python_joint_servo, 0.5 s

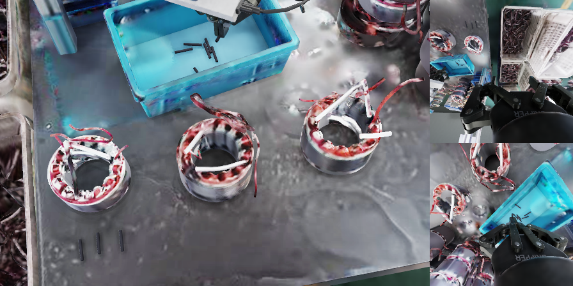R joints 13 17 6 -117 -3 131 59, 547 -125 141, -6 -3 -100, 64 77 -6, 3. L joints 1 -63 8 -160 5 126 4, 348 353 394, 47 0 -88, 2 100 1, 88. Camera -1 4 856, 44 -8 -89, -25 -97 -3
right.servo_j([0.222, 0.295, 0.099, -2.045, -0.058, 2.281, 1.037])
right.gripper.move(0.003)
left.servo_j([0.017, -1.099, 0.131, -2.799, 0.094, 2.191, 0.068])
left.gripper.move(0.088)

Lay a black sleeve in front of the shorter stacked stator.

right.servo_j([0.190, 0.103, 0.113, -2.312, -0.023, 2.345, 0.854])
right.gripper.move(0.000)
